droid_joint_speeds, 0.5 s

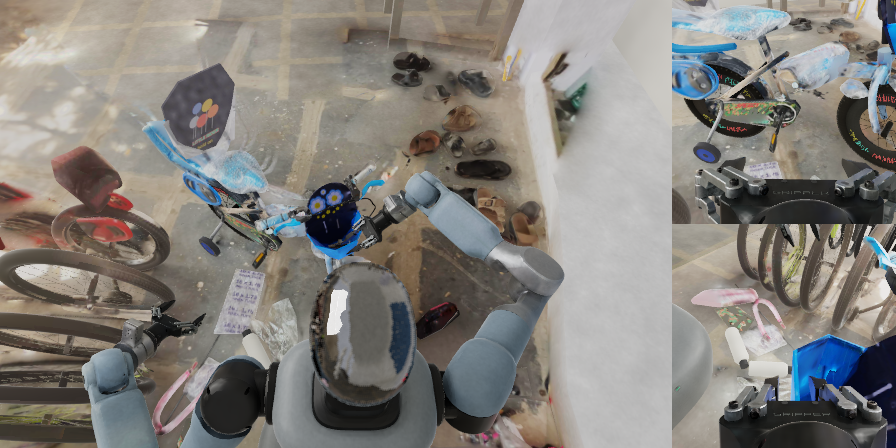R joints 13 52 -46 78 31 3 -74, 470 1 615, -25 70 -67, 86 47 18, 32. L joints 106 -63 -86 -114 -22 25 59, 298 459 559, 75 -30 -59, -38 -93 -2, 104. Camera -137 35 1660, 55 0 -83, 1 -100 1

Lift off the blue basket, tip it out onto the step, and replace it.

[0.00, 0.00, 0.00, 0.01, 0.00, 0.00, 0.01, 1.00, 0.00, 0.00, 0.00, 0.00, 0.00, 0.00, 0.00, 0.00]
